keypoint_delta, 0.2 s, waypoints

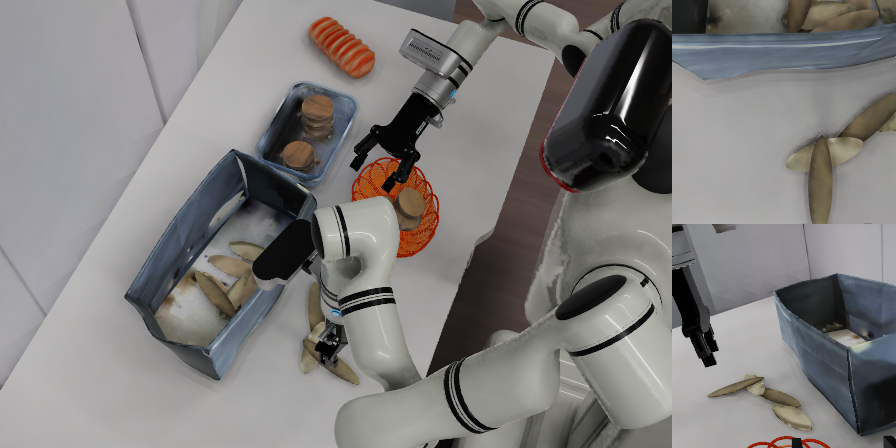R 54 1124 770, -59 43 -69, -68 19 70, 61. L 4 1137 486, -1 100 1, 60 0 80, 40. Camera 1227, 0 86 52, 100 0 0

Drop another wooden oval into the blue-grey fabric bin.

L503505498506500504502501496
